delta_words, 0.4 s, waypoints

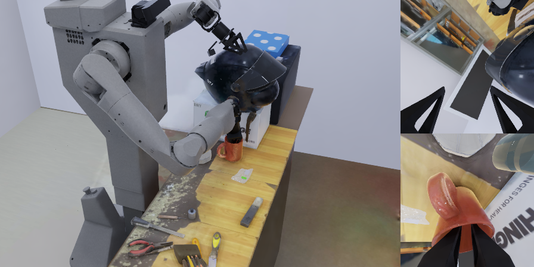R 159 1232 1724, 13 97 20, -8 -19 98, 19. L 168 773 1718, 74 62 -26, -10 49 87, 89. Camera 1308, 0 56 83, 100 0 0

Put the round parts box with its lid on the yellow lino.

R left 15 up 55 near 14 cw 4 tipleft 2 close 1 L right 0 close 1
